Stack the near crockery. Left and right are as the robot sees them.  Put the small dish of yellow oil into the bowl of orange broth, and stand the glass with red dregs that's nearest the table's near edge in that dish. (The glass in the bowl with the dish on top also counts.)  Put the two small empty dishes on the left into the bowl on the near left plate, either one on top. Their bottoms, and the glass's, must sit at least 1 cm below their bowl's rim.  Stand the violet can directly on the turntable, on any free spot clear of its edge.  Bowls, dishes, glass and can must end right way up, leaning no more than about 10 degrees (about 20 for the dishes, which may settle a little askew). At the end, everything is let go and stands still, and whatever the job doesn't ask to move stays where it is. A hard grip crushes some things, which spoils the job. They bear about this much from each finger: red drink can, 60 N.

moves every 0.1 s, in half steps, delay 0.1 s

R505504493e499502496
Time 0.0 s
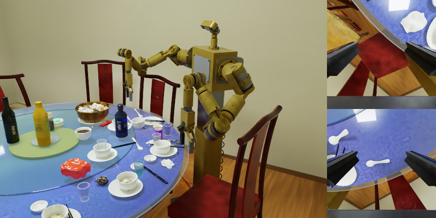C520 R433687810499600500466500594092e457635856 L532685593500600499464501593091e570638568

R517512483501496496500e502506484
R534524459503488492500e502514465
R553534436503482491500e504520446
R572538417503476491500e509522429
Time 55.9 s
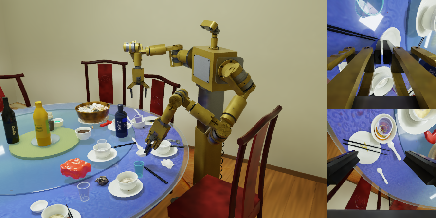C520 R456668764500600500400500491090e450601824 L478694605461588527428452550003e573645572

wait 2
L507500522500502500500e499504504
L531502575501512498500e497514514
L561504632499524497500e495526526
L587504665498532499500e494534536
L602500666499534502500e499538538
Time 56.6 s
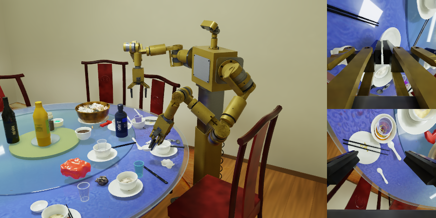C520 R456668764500600500400500491090e450601824 L487693623464588531433453557003e572648574

L597498639501530503500e501534534
L568498588504520501500e502522524
L529500538502508501500e500510511
L507500509
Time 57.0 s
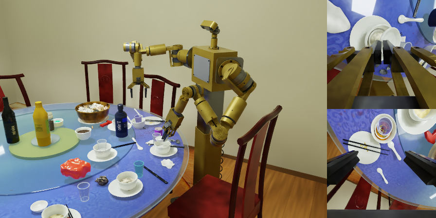C520 R456668764500600500400500491090e450601824 L503693646469588537444452567003e572654580

hold
hold
hold
L499510502494500494500
L500520500489500490500
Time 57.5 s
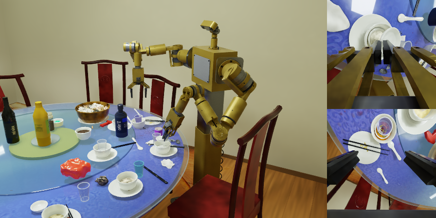C520 R456668764500600500400500491090e450601824 L504693647470588536443453568003e571654581

L496518505487500489500
L496520505485500488500
L496518505487502489500
L496518505487502489500
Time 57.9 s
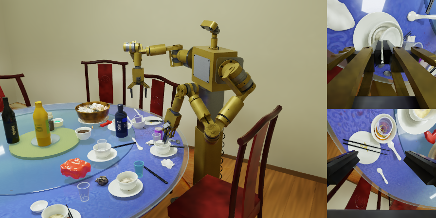C520 R456668764500600500400500491090e450601824 L504698647478594527440465572003e563652585

L497520503492500493500e477504530
L496520505496500499500e496514522
L502520505
L503518503
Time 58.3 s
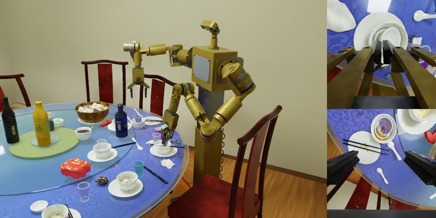C520 R456668764500600500400500491090e450601824 L503702647481596522438471573003e559652590

L502516501
L503514499
L502506501501500498514
L499502502501500498507
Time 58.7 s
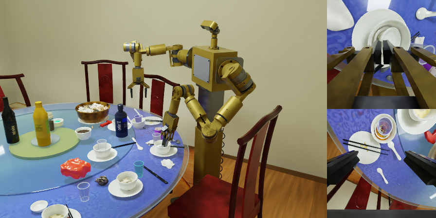C520 R456668764500600500400500491090e450601824 L503705648482596522438471573004e560653590

L497500503500500500506
Le497508514
L503476497e490500511
L508452494
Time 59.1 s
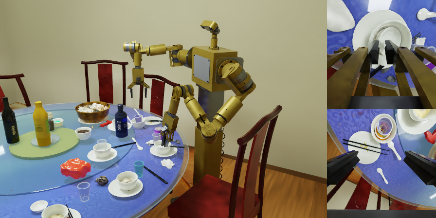C520 R456668764500600500400500491090e450601824 L504704647483596521438472573012e559653591

L493434495499502502540
L479428499499502502540
L480454501501500503540
L489484500501500503527
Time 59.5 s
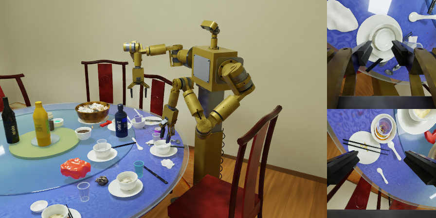C520 R456668764500600500400500491090e450601824 L503693646483596522439472574048e553648592

L500500500500500500515
L500500500500500500506
hold
hold
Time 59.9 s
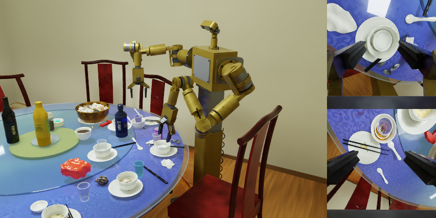C520 R456668764500600500400500491090e450601824 L502692646482596522439472574068e552647592

Le497500501
L501500504500504500500e497500501
L499500508499510502500e497498503
L498500512499516502500e497500503
L496502516501522503500e497500503
L497502520501524504500e497500503
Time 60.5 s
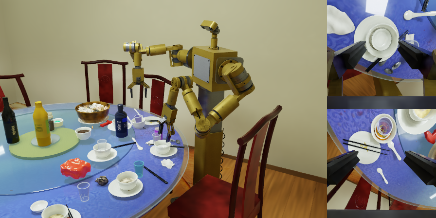C520 R456668764500600500400500491090e450601824 L502692648483596523446471579068e552647593

L496502522500528506500e496500505
L496500524500532506500e496500505
L497500527502534507500e495500507
L496500530502538507500e495500507
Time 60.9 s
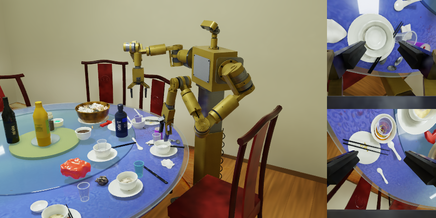C520 R456668764500600500400500491090e450601824 L501692653484595527467469589068e551647594

L495502532501540509500e495498507
L492500533502542511500e495500507
L494500534502544511500e495500507
L495500537504544512500e495500509
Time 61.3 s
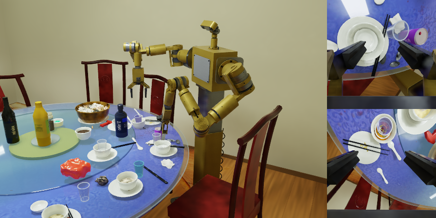C520 R456668764500600500400500491090e450601824 L500692660487593533499467594068e550647595

L495498537503546514500e495500507
L495498537503546516500e495498509
L493498538505546517500e495500509
L493498538505546517500e495500509
